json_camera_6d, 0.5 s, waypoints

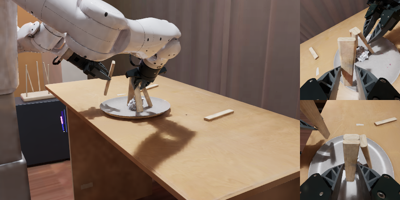R -43 -44 1175, -33 54 77, 87 -15 48, 24. L -156 -86 1203, 73 51 46, 12 56 -82, 24. Camera 370, -1 -96 -27
{"right": {"position": [-0.043, -0.044, 1.175], "rotation": [-0.371, -0.830, 0.418, 0.867, -0.148, 0.476], "gripper": 0.024}, "left": {"position": [-0.156, -0.086, 1.203], "rotation": [0.672, -0.654, -0.347, 0.123, 0.560, -0.819], "gripper": 0.024}}

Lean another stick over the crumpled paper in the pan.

{"right": {"position": [-0.043, -0.044, 1.174], "rotation": [-0.369, -0.829, 0.419, 0.867, -0.146, 0.476], "gripper": 0.000}, "left": {"position": [-0.125, -0.063, 1.174], "rotation": [0.638, -0.765, -0.091, 0.334, 0.380, -0.862], "gripper": 0.000}}
